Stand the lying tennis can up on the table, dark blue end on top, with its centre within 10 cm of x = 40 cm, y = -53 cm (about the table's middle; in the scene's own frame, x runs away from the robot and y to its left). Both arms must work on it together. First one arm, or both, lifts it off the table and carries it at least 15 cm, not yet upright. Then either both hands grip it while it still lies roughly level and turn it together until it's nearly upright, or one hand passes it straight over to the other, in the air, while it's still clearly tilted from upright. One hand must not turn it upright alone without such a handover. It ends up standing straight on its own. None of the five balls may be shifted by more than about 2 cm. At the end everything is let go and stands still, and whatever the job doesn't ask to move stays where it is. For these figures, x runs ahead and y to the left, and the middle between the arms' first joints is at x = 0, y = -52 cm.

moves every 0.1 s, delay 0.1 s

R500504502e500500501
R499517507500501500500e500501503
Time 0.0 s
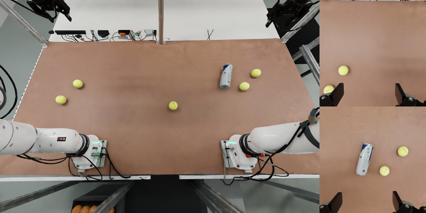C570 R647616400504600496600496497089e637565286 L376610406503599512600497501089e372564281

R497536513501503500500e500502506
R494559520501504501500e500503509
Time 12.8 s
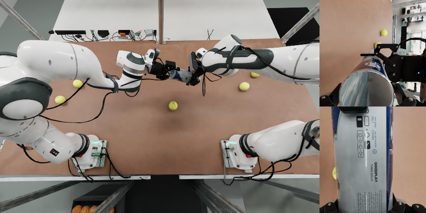C570 R543683365454589499498500600076e624564278 L527663364590544502544410501089e399574294

L498502503499501501460
L499502502498500501460
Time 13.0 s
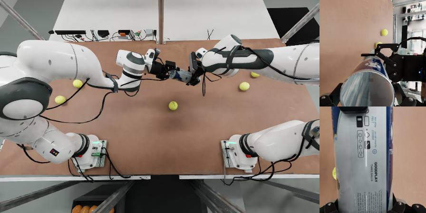C570 R543683365454589499498500600076e624564278 L526664365589545502545411500089e399574294

L500501501498500500460
L501501500499500500460
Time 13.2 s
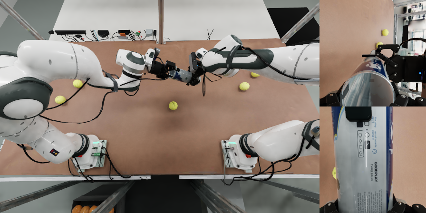C570 R543683365454589499498501600076e624564278 L526664365589545502545411500075e399574295

L500501500499500500460
L500501500499500500460
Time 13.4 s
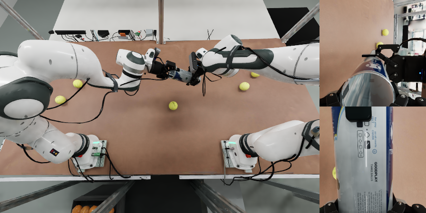C570 R543683365454589499498501600076e624564278 L526664365589545502545411500075e399574295

hold
hold
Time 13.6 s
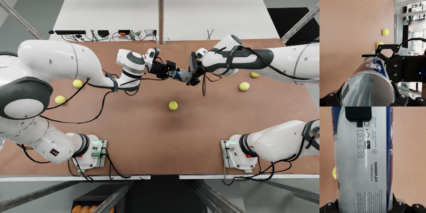C570 R543683365454589499498501600076e624564278 L526664365589545502545411500075e399574295

hold
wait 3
R500498500501500500514
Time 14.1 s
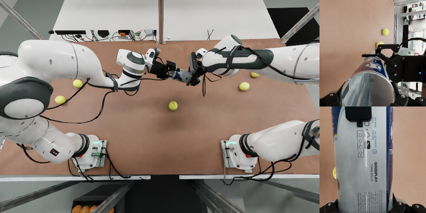C570 R543683365455589498498501600076e624564278 L526664365589545501545411500075e399574295

R500498500501500500514
R504490500501500500514 L498500500499500504490
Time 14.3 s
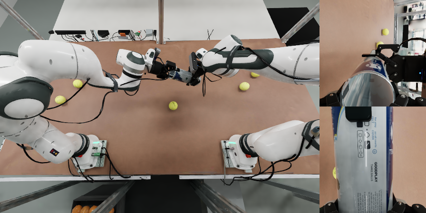C570 R543683365455589499498501600080e624564278 L526664365589545501545411501075e399574295

R508483501501500500508 L496500500500500509490
R515475500 L493498500501500516490
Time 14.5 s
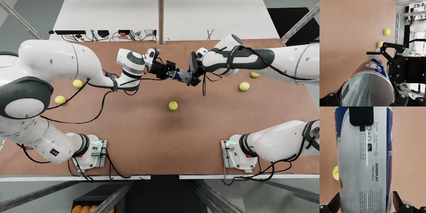C570 R543681365454589500498499600089e625564276 L525665365587549500549413503075e399574295

R522470500 L491496499502500521490
R528467500 L487494496503500523490
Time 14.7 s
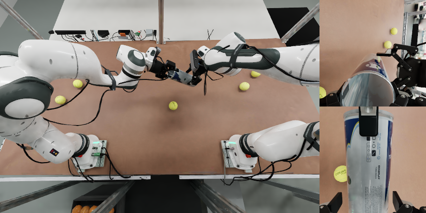C570 R544676365453588500497499600089e627563273 L524667366581559499559419504075e400574294

R530466501 L482491494503500524490
R528471500499502498500 L478490493504500524490
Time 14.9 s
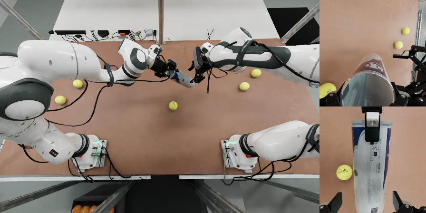C570 R547670365453588500497499600089e629562270 L522668366572569499569428504075e400574293

R526476500498502497500 L475489493503500523490
R521485500498502497500 L474489491502501523490
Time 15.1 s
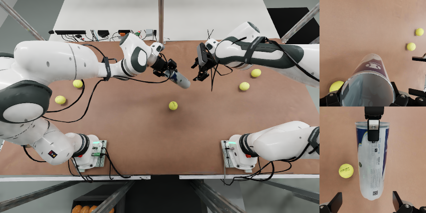C570 R550665365452588500497498600089e631562266 L518668367562579501579438504075e400573291

R518492501498502497500 L474490491501502523490
R513499503498502497500 L475492491501502524490
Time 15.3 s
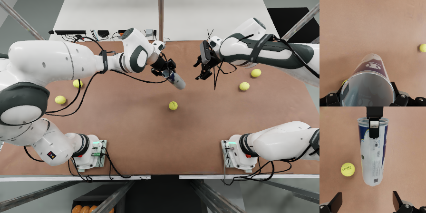C570 R552662364453588500497499600089e632562264 L514668366550586501586450504075e399572290

R510503503498502497500 L477494492501503524490
R509505503498502497500 L480499492501503524490
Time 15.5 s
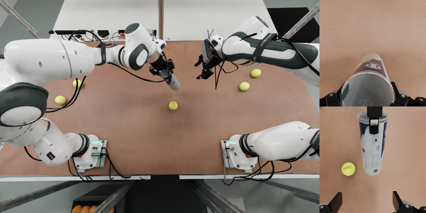C570 R553661364453588500497499600089e633562263 L509668366538593500592462504075e400572289

R508505503498501497500 L484504493501503524490
R508505503498501498500 L491513494500503524490
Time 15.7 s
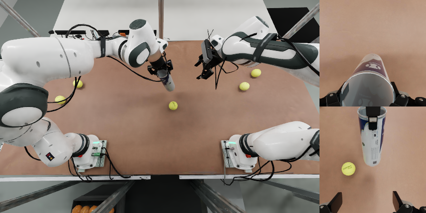C570 R553661364453588500497499600089e633562263 L504668365525597501597475504075e401572290

R508505504499502498500 L498520496500503524490
R506504504 L505527497500503518490
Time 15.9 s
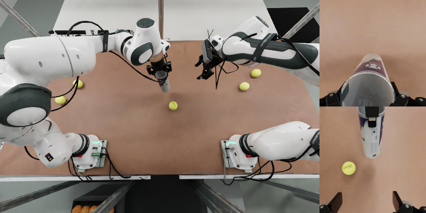C570 R554662364453589499497499600089e633562263 L501671364511599500599489505075e404574291

R503503503 L510529498500503512490
R501502502 L510527498500504507490
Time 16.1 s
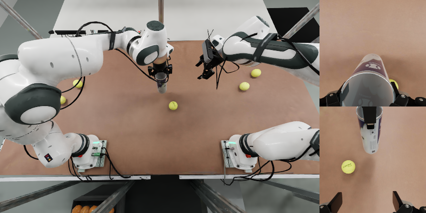C570 R555662365454589500498500600089e633562263 L502676365503600500600497505075e408577293

R499502501 L507521498500504504490
R499502501 L505513497500504502490
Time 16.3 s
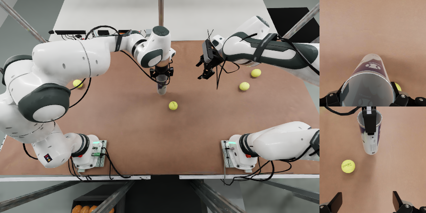C570 R555662365454589500499500600089e633562263 L502682365500600500600500505075e411580295

R499502501 L505507496500503500490
R499501502 L506504496500503499490
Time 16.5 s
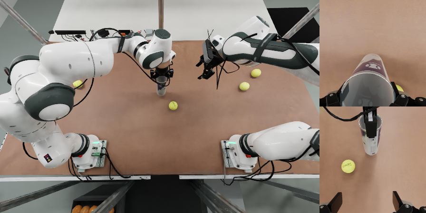C570 R555662365454589500499500600089e633562263 L502685365499600499600501505075e412581296

R499501502 L507502495501504499490
R499501502 L508503495501504499490
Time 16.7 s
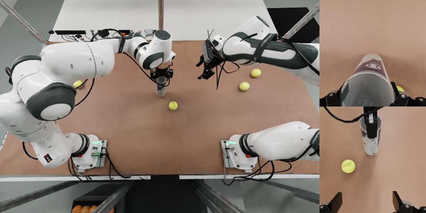C570 R555662365454589500499500600089e633562263 L501685365498600499600502505075e412581296

R499501502 L508504495501504498490
R499501502 L508505495501504498490
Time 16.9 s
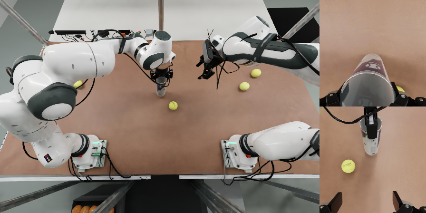C570 R555662365454589499499500600089e633562263 L502687365498600499600502505076e412582296

R499501502 L507503494501504498490
R498500502 L506501494501504499490
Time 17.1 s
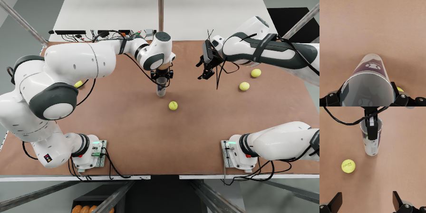C570 R555663365455589499499500600089e633562263 L502688366499600499600502505076e413582297

R498499502 L506498493501504499490
R498499502 L506496493501504498490
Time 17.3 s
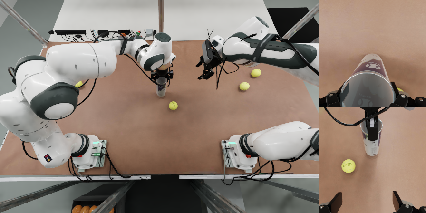C570 R555663365455589499499500600089e633562264 L502689366498600499600502505076e413582297

R498499502 L506495494501504498490
R498499501 L506495493501504498490
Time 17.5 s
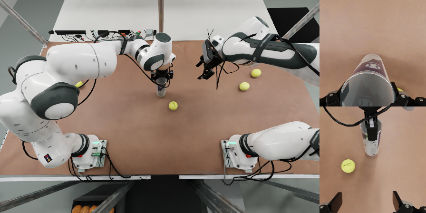C570 R555663365455589500499500600089e633562264 L502689366499600499600501505076e413582297

R498499501 L504496493501504499490
L501496494500503499490
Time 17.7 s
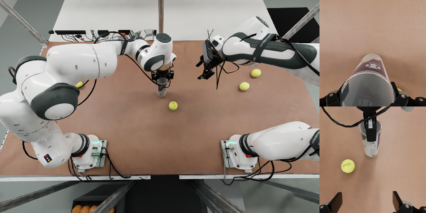C570 R555663365455589500499500600089e633562264 L504688365499600500600501504076e413582296

L498497497
L496497499
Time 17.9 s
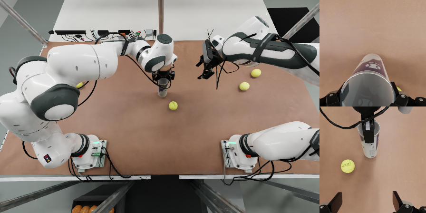C570 R555663365454589500499500600089e633562264 L504688364499600500600501503076e414582296

L496497500
L497498498
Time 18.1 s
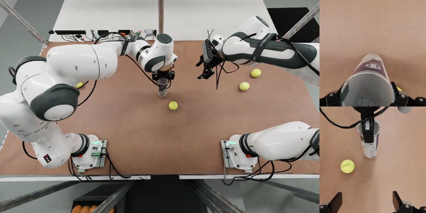C570 R555663365454589500499500600089e633562264 L504688365499600500600501502076e413582296

L499499497
L500500497
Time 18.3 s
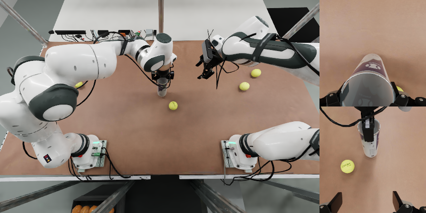C570 R555663365454589500499500600089e633562264 L503687365499600500600501502076e413582296

L501501498
L502501499
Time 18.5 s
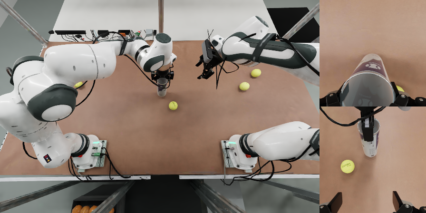C570 R555663365455589500499500600089e633562264 L503687364499600500600501502076e413581295

L502501499
L502500499
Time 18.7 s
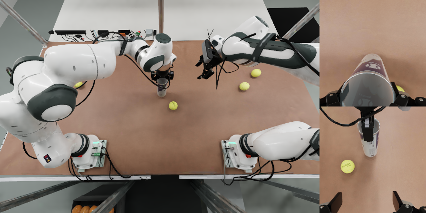C570 R555663365455589500499500600089e633562264 L503688364500600500600500502076e413581295

L502500499
hold
hold
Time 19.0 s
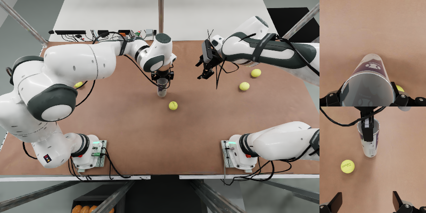C570 R555663365455589500499500600089e633562264 L503688364500600500600500502076e413581295

hold
hold
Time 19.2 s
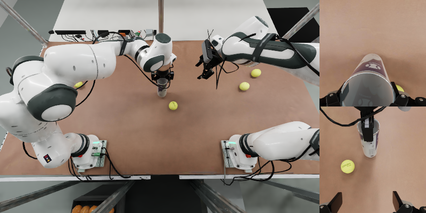C570 R555663365455589500499500600089e633562264 L503688364500600500600500502076e413581295

L501504501
L501507501
L501508501500500500514
L501509501500500500514
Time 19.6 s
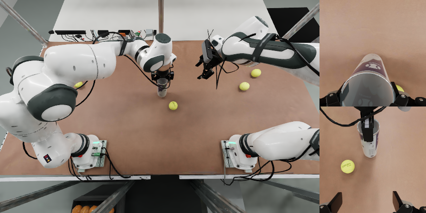C570 R555663365455589500499500600089e633562264 L503688364500600500600500502076e413581295

L501506501500500500514
L501503501500500500511
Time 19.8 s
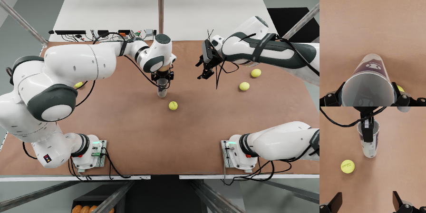C570 R555663365455589500499500600089e633562264 L503688364500600500600500502090e413581295

L501489501
L501477501
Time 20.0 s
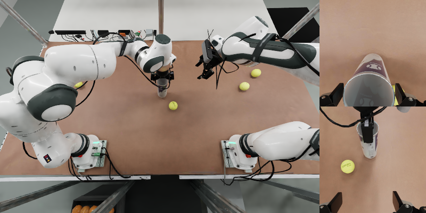C570 R555663365455589500499500600089e633562264 L503688364500600500600500502089e412581295

L501462501
L500451500
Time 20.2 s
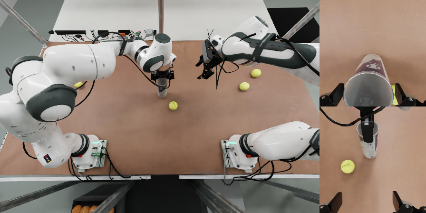C570 R555663365455589500499500600089e633562264 L503685364501600501600499502089e412580295

L500451500
L500456500
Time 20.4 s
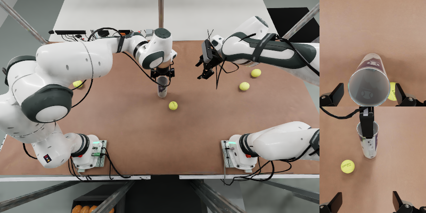C570 R555663365455589500499500600089e633562264 L503677364501600501600499502089e410579294

L500472500
L500487500
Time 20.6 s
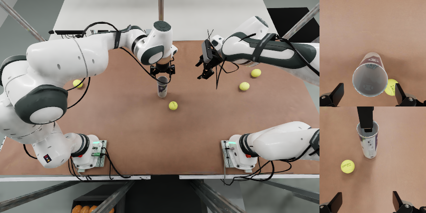C570 R555663365455589500499500600089e633562264 L503672364501600501600499502089e409578293

L500497500
hold
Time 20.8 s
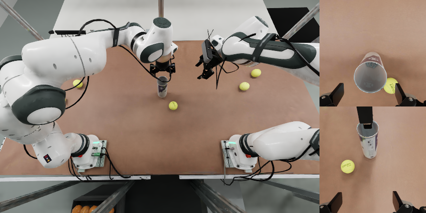C570 R555663365455589500499500600089e633562264 L503670364501600501600499502089e409577292

hold
hold
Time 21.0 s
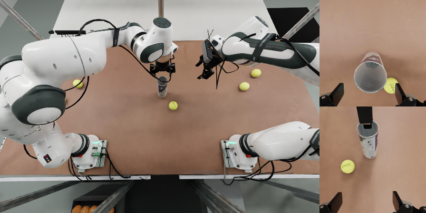C570 R555663365455589500499500600089e633562264 L503670364501600501600499502089e409577292

hold
L502500503
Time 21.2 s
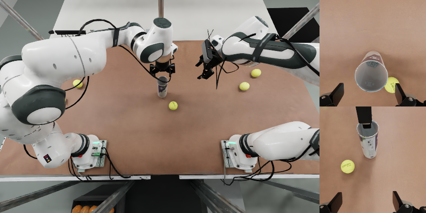C570 R555663365455589500499500600089e633562264 L503670363500600500600500502089e409577292

L503501503
L503501503
